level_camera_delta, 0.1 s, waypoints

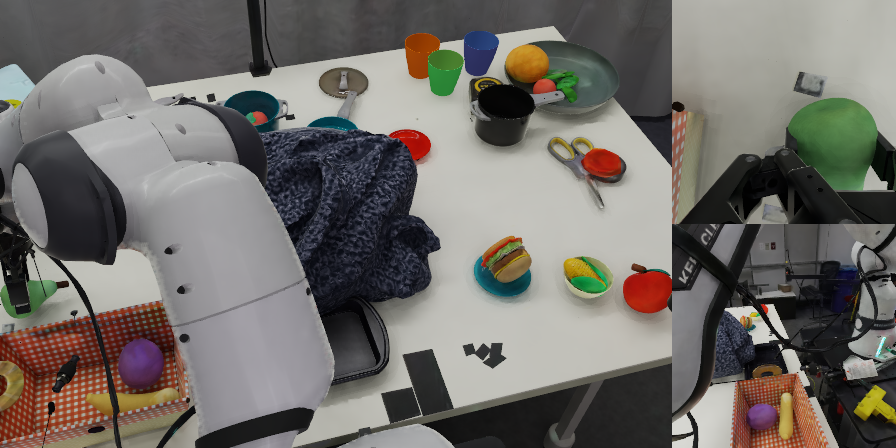R -507 912 655, -13 98 -18, -39 12 91, 53. Camera 965, 0 75 66, 100 0 0

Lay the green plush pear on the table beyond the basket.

R494509503498500500460
